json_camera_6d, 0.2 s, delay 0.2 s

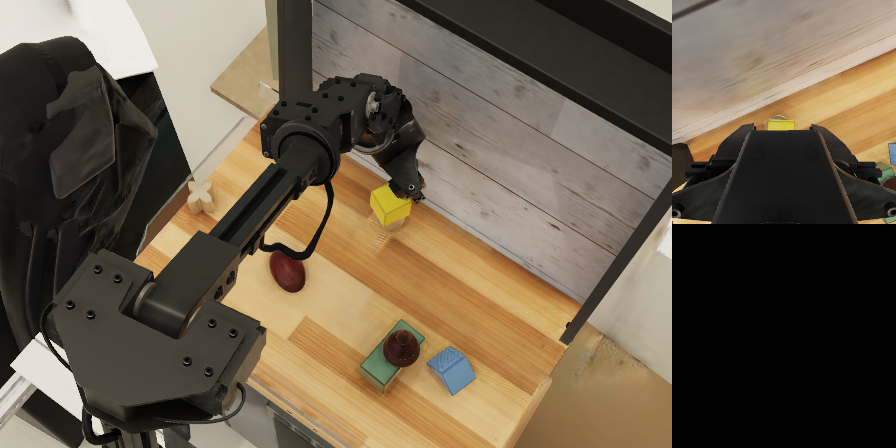R 54 -51 829, 29 24 93, 50 79 -36, 41. Camera 853, 0 -43 -90
{"arm": {"position": [0.054, -0.051, 0.829], "rotation": [0.815, -0.569, -0.108, 0.501, 0.786, -0.363], "gripper": 0.041}}

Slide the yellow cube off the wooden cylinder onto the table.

{"arm": {"position": [0.053, -0.037, 0.869], "rotation": [0.826, -0.540, -0.161, 0.455, 0.808, -0.375], "gripper": 0.040}}
